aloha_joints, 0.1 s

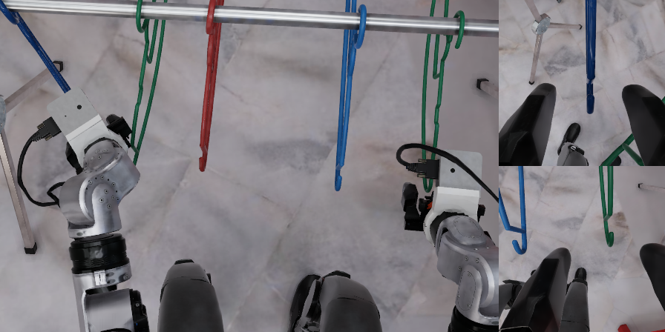R joints -5 -19 -16 -32 46 92 -18, 258 -208 776, 58 -2 -81, -4 -100 -1, 50. L joints -21 13 16 6 -46 58 48, 327 258 735, 49 36 -80, 59 -81 0, 50. Camera 92 26 1706, 20 1 -98, 5 -100 0
[-0.370, 0.230, 0.272, 0.110, -0.811, 1.015, 0.840, 0.71, -0.084, -0.339, -0.275, -0.550, 0.802, 1.607, -0.318, 0.71]

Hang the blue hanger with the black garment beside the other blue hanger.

[-0.411, 0.234, 0.241, 0.244, -0.748, 0.909, 0.792, 0.70, -0.085, -0.341, -0.291, -0.555, 0.822, 1.608, -0.328, 0.70]
